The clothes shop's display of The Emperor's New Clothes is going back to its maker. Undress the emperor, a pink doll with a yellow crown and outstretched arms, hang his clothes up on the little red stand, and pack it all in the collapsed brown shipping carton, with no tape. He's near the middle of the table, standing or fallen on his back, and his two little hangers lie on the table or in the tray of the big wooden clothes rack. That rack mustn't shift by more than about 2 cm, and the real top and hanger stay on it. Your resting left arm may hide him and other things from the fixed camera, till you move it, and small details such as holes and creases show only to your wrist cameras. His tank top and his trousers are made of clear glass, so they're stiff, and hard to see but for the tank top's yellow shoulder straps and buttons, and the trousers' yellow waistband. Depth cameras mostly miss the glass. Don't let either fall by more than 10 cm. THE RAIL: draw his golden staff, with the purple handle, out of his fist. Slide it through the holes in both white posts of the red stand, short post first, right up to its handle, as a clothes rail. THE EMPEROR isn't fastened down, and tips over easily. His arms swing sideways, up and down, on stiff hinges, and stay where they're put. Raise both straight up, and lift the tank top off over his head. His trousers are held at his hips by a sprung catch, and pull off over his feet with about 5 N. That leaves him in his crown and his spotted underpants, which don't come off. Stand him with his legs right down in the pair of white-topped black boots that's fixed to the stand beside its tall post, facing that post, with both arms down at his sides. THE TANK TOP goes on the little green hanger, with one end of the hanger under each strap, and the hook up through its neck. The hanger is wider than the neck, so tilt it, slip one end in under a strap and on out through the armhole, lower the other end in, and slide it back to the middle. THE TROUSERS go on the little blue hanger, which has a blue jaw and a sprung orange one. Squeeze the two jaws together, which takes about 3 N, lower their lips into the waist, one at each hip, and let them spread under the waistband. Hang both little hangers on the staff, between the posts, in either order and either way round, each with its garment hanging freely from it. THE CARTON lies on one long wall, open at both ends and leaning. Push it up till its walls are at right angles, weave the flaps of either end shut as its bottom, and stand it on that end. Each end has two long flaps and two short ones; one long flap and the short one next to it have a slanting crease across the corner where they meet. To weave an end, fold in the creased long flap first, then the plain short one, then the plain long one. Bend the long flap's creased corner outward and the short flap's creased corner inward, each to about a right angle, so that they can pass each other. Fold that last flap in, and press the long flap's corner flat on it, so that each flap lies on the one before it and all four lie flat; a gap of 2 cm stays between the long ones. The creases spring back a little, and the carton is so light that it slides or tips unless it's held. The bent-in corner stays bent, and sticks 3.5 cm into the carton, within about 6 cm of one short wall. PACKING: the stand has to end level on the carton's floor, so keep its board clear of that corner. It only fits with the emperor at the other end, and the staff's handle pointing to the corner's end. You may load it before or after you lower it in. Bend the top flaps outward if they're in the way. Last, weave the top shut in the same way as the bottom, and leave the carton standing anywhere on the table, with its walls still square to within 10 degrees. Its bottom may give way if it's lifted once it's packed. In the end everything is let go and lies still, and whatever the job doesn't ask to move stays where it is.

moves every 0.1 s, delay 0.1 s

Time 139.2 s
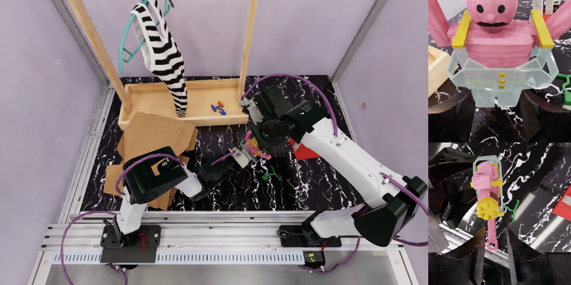C559 R539661347479591537581496558027 L533687359576501564562526426054

R510491480495500497500 L501500496
R509487483496501498500 L501500496
R508487485497501499500 L501500496
R507487485 L501500496
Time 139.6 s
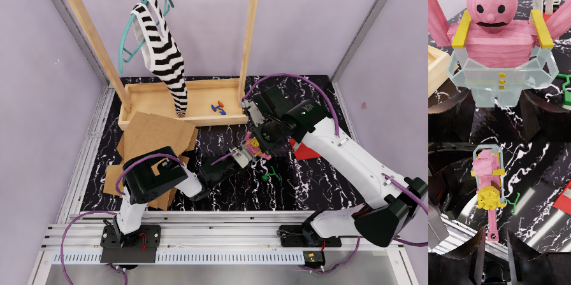C559 R540660345480592534581496558027 L533687359577501564562526426054

R508487484 L501500497
R507488485 L500500497
R507490486
R506493487
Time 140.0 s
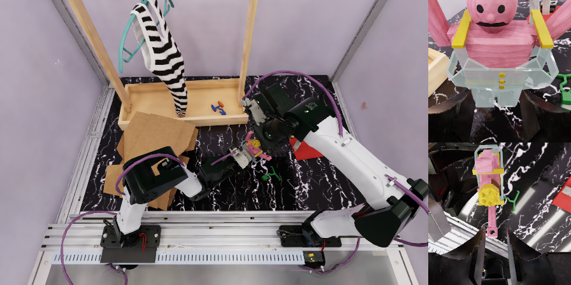C559 R540657344480592534581496558027 L533687358578501563561526425054

R506495487
R506495487
R505494488
R505494488
R505495488
R505494488
R505494488
R505494488
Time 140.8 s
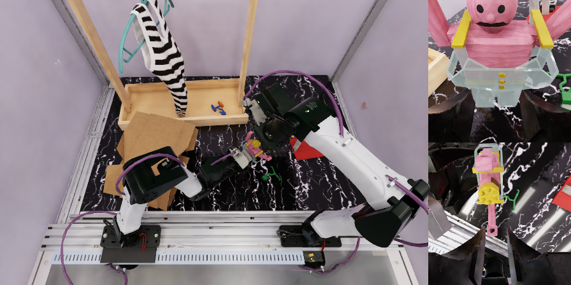C559 R541657344481592534581496558027 L533687358578501563561526425054

R505494488
R505494488 L500498500
R504495490 L501498500
R503497493 L501498500
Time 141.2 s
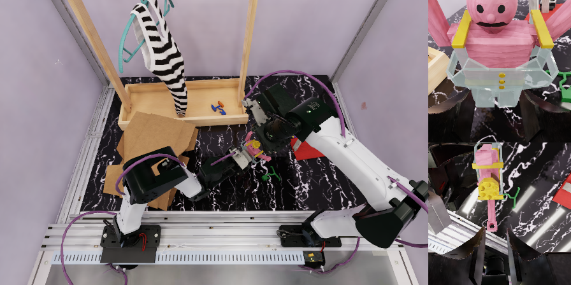C559 R541656342481592533581496558027 L533688358578502563560526425054

R502499495 L501498500
R502500496 L500498501
R502500496 L500498501
R501500496 L500498501
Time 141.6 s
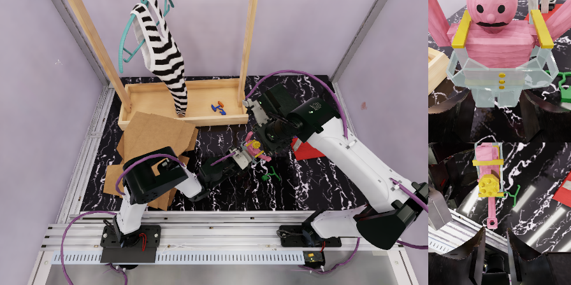C559 R542656341481592533581496558027 L533688357578501563560526424054

R501500497 L500498501
R501500497 L500498501
R501500497 L500498501
R501500497
R502500497
R501500497 L500498501
R501499498
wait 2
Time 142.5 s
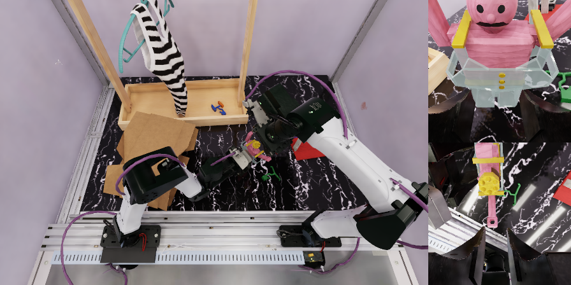C559 R542656341481593532581496558027 L533688357578501563560526424054

hold
hold
hold
R501502498504499502500
R502504497507499505500
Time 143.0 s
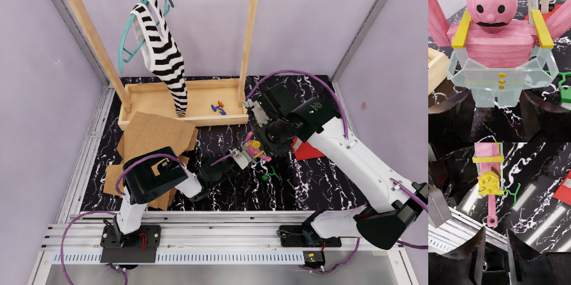C559 R542656341481593532581496558027 L533688357578501563560526424054

R503508496513498509500
R503511496518498512500
R501513500521497514505
R498512504524497516505
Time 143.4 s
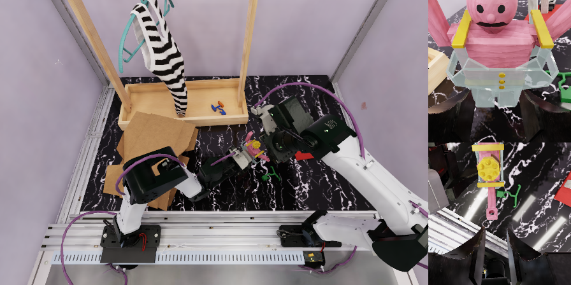C559 R545657336474587542582496558028 L533688357578501563560526424054

R495511509525496517500
R493512511526496516500
R490509516520496512500
R487507520515497508500
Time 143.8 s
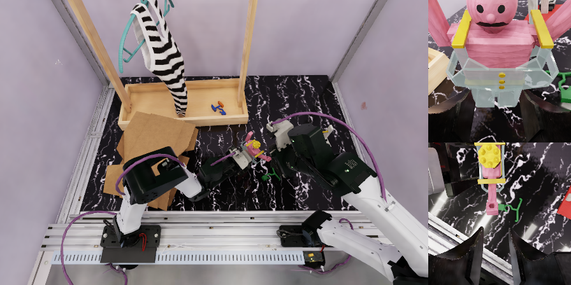C559 R547661334463574556581497558032 L533688357578501563560526424054

R486504523510498505500
R487509521507498502500
R491510516505498501500
R492510515504498500500
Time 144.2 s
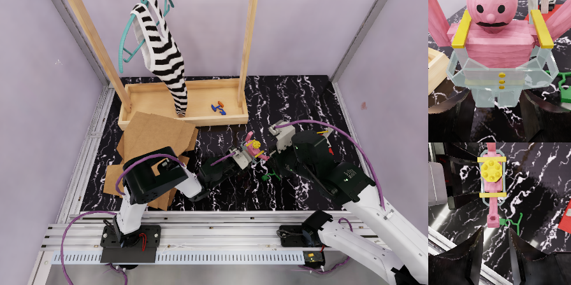C559 R544662337456564564581497559032 L533688357578501563560526424054

R493510514503498500500
R494510513503499500500
R496509511
R498508510
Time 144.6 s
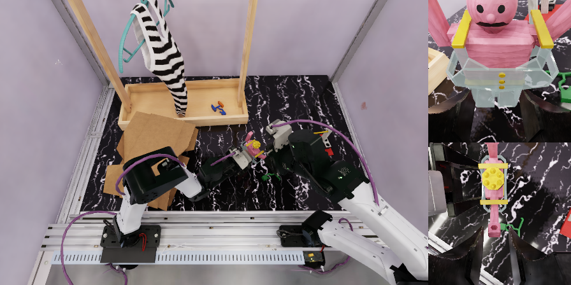C559 R542663339455563564580497559032 L533688357578501563560526424054

R498507509
R499508508
R499509508
R499509507
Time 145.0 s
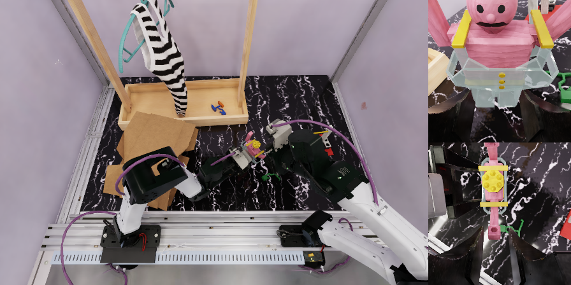C559 R542663339455562564580497559032 L533687357578501563560526424054

R499509507
R499509507
R499509507
R499509507
R500507507
R500503505
R500499504
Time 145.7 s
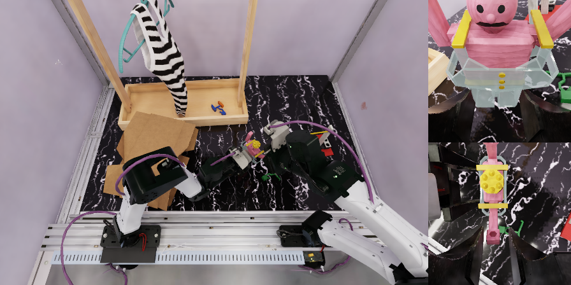C559 R542666340456563564580496559032 L533687357578501563560526424054

R500499502
hold
hold
hold
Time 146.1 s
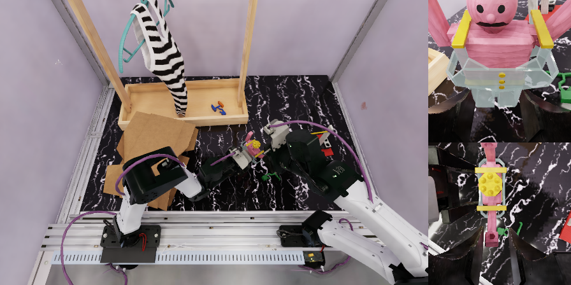C559 R542665341455562565580496560032 L533687357578501563560526424054

R501500500500500500495
R500500500500500500495
R500499500500499500490
R500499500500499500490
R500499500500499500490
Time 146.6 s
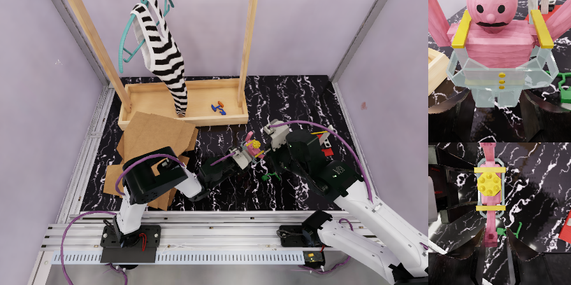C559 R542666341456562565580495559026 L533687357578501563560526424054

R499499500500500500490
R499499500500500500492
R500499500500500500493
R499499500500500500495
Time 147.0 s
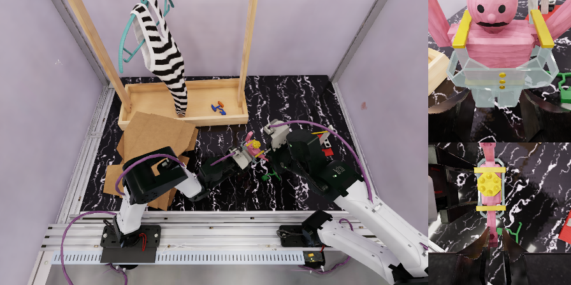C559 R542666341455562565580495560015 L533687357578501563560526424054

R499499500500500500495
R499499500500500500505
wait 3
R496494504495501496500 L501501499
R493489509490501493500 L501503498500501501490
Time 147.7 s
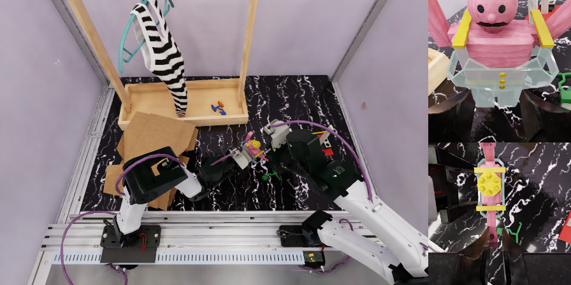C559 R542666341455562564580495560015 L533687357578501563560526424054

R489484513486501490500 L502503497
R488483516485502489500 L502504496500502502490
R490486513485502489500 L505503493500504501490
R492488510485503488500 L508501490501505500490
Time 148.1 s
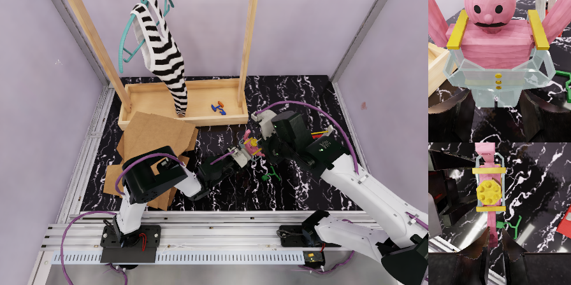C559 R539665345464577552579496561015 L531688359576502565563526426054

R492490510484503488500 L508501490501506500490
R493492509483503487500 L508501490501506500490
R494494508482504486500 L508500490501506500490
R493495508482504486500 L509501489501506501490
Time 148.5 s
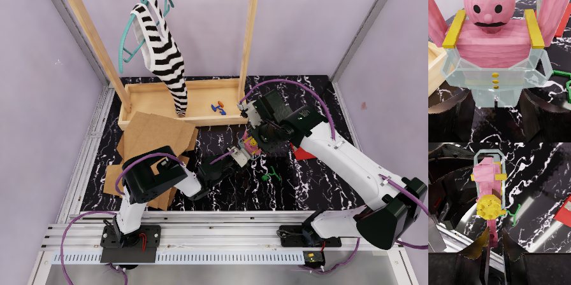C559 R537664348478591535579496561015 L531688360576502566563525427054

R494495506488504491500 L510501487502506501490
R495495505496504496500 L511501486502507502490
R495494504502503501500 L512500485502508501490
R495492505504503502500 L512500485502508501490
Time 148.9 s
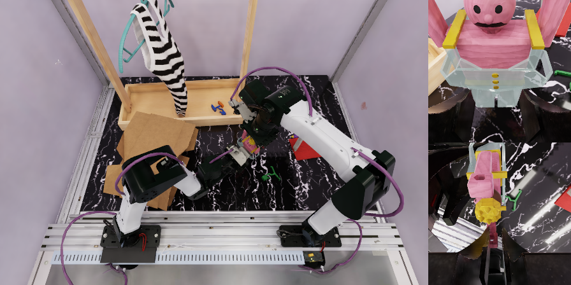C559 R537665348489597520579496561015 L530688361574502567564524427054

R495492505504503502500 L512499485503508501490
R495492505504503502500 L512499485503508501490
R497493502503503502514 L510498487502507501490
R499494499502503501500 L509497490502506500490
R506494491500503499513 L509497490502505500490
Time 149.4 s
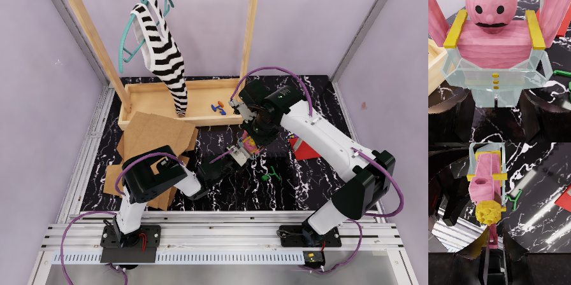C559 R537665349489597521579496561022 L531688359576502565563525426054

R513494481497502497500 L504497496
R514494479497502497500 L501497500
R515488478497502497500 L500497502
R513484479497502497500 L500497501
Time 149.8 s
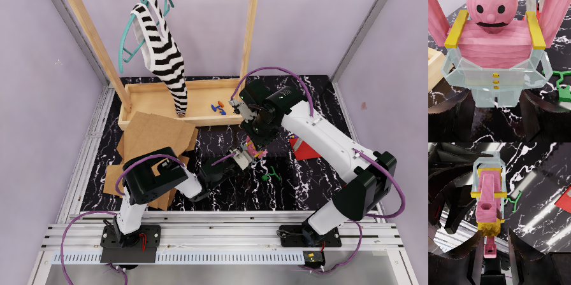C559 R537664348488597521580496561030 L533688357578502562560525424054

R512481481497502497500 L500497501
R510480483498502497500 L500497501
R508479485499502498500 L500497501
R508481486498502498500 L500497501
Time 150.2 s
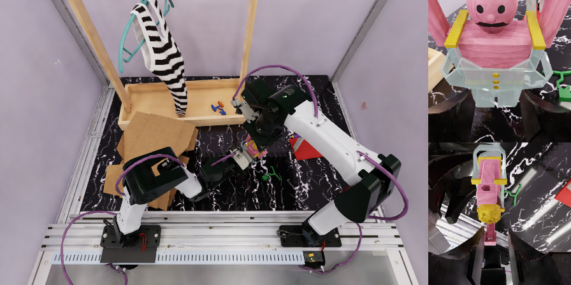C559 R538662346489597520579496561030 L533688357578502562560525424054

R509482486498502498500 L500497501
R509482487498502498500 L500498501
R509484487498502498500
R509488487498502497500
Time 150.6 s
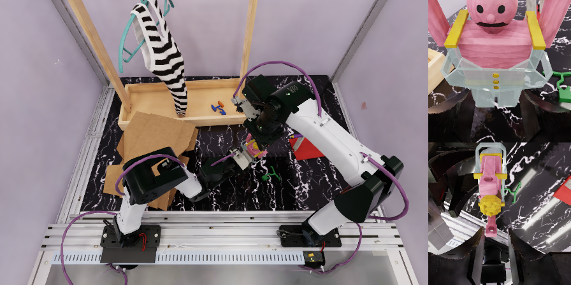C559 R538658345489597521579496561030 L533687357578501562560526424054

R508490488498502497500
R508492488498502498500
R507492489498502498500
R507493490499502498500
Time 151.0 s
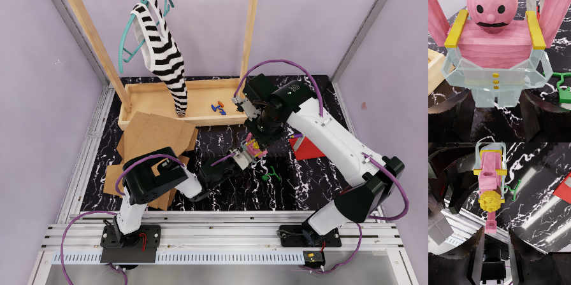C559 R539657345489597520579496561030 L533687357578501562560526424054

R507493490498502498500
R506493490499502498500
R506492490499502498500
R506492490499502498500
R507493490499502498500
R507492490499502498500
R507493490499502498500
R507493490499502498500
R507492490499502498500
R507493490499502498500
R507492490499502498500
R507492490499502498500
R507492490499502498500
R507493490499502498500
R507493490499502498500
R506493491
R505493492
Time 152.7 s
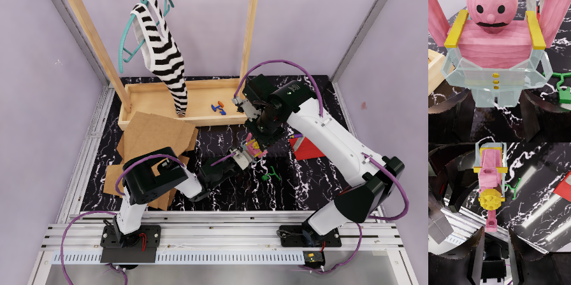C559 R539657344490598519579496561030 L533687357578501562560526424054

R505492493
R505492493
R505493493
R505493493
R505493493
R504495494502502501500 L498500503498500498490
R503496496504501502500 L496500505496500497490
R501500499509501506507 L492500510491500493490
R499505502514500510507 L487499516486500489490
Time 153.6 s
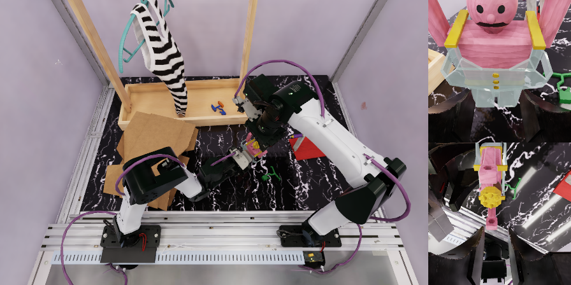C559 R539657344489597521580496560031 L533687357578501562560525424054

R496510506518500513511 L486499516484500488490
R492509511521499515507 L487498513484501487490
R488508517524499517510 L493498505487502490490
R486508520525498518506 L496498500489503492490
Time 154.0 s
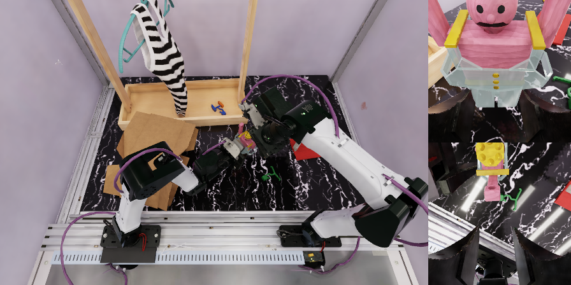C559 R540661343479592534580496560043 L529687364576501565564510424054

R485507521525497518509 L498498497493503494490
R484505522526497518506 L498499497495503496490
R483503523527497519507 L497500498496502498490
R483501522526497518500 L497500499497501498490
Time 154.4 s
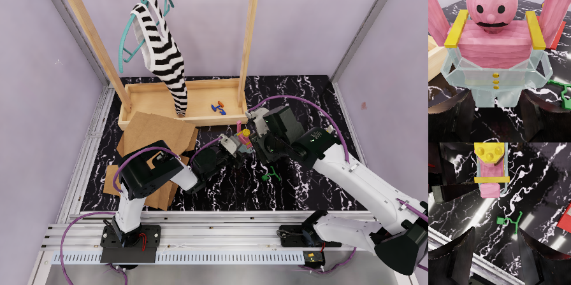C559 R538667345467579551580495560053 L529687364577500563563502423054

R485496520521497515500 L496500499
R485492519519497513500 L496500499
R487492517517497512500 L496500499
R490497514516497511500 L496500499
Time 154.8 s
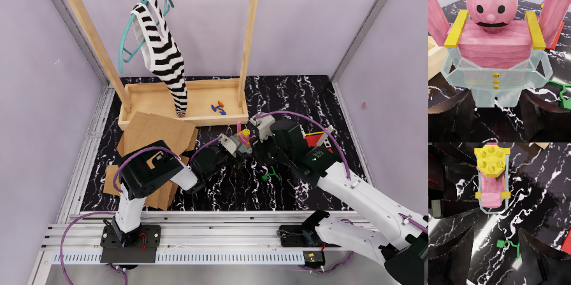C559 R536669349457565563580495560056 L529687363578500563563502422054

R493496510513498509500 L496500499
R493494511513498509500 L496500499
R492493512514498509500 L496500499
R494495510512498508500 L497502498
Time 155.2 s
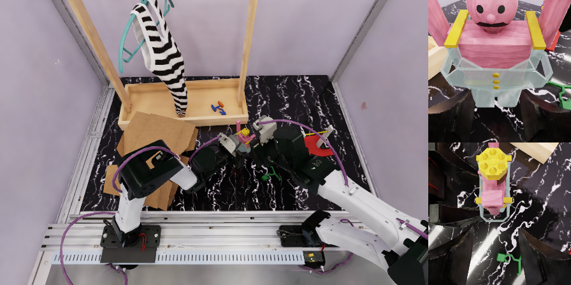C559 R534671351452555568579495560056 L529686364578500563563500422054

R495496508510498507500 L497504498
R496492507508499505500 L498505498
R497491506507499504500 L499505499
R498493504505499503500 L499504499
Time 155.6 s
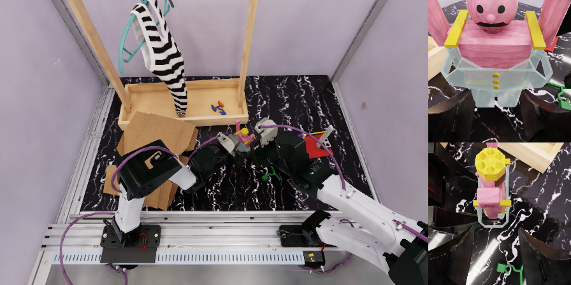C559 R533671352449549571579495561056 L529686364578500563563499422054

R499495503504499502500 L499504499
R500497502503499501500 L499504499
R500498502503499501500 L498505499
R500498501 L498504499
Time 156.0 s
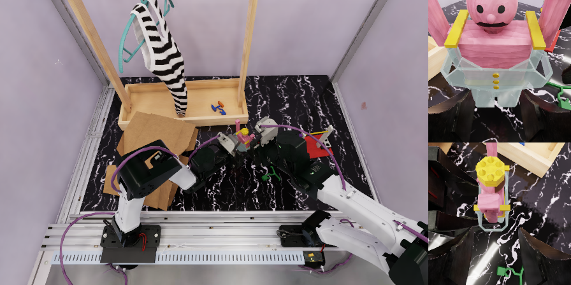C559 R532670353448546572579495561056 L529686364578500563563499422054

R500498501 L498504499
L499504499
L499503499
L499503500
L499503499
R500498502 L499503499
R500499502 L499503499
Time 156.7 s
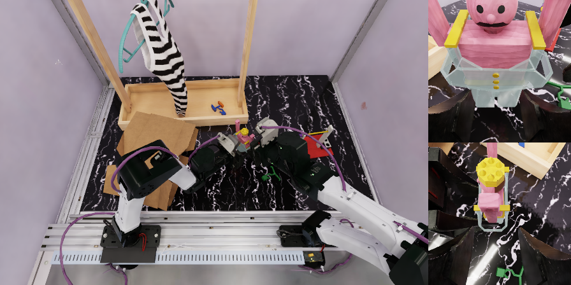C559 R532670353447545572579494561056 L529686363578500563563499422054

L499503500
L499503499
L499503500
L499503500
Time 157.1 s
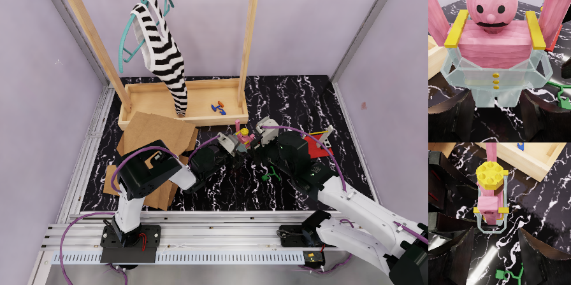C559 R532669353447544573579494561056 L528686363578500563563499422054

L499503500
L499503500
L499503500
L499503500
L499503500
L500502500
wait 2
R497503505500499500500
R493505509
R493505509
R491503510501498501500
R491498510503497502500
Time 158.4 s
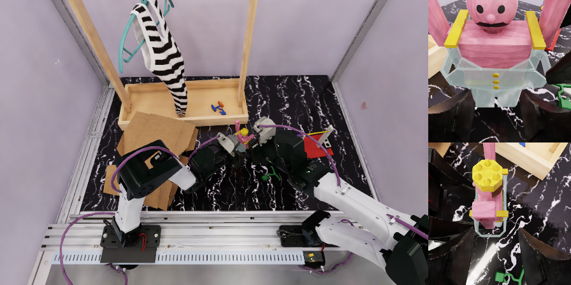C559 R531672355447546572579494562056 L528686363578500563563499422054

R491497511504497502500
R491497511503497501500
R492497509503497501500
R492497509503498501500
